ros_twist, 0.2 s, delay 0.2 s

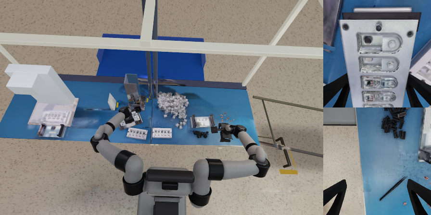R 380 -385 111, 0 14 -99, 100 3 1, 89. L 490 302 73, 11 -3 -99, -89 -44 -8, 76. Camera -99 39 1352, 48 1 -88, 6 -100 2

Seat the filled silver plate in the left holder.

right_twist: {linear: {x: 0.000, y: 0.000, z: 0.000}, angular: {x: 0.00, y: 0.00, z: 0.00}}
right_gripper: {position: 0.090}
left_twist: {linear: {x: 0.001, y: 0.000, z: -0.010}, angular: {x: 0.00, y: 0.00, z: 0.00}}
left_gripper: {position: 0.062}
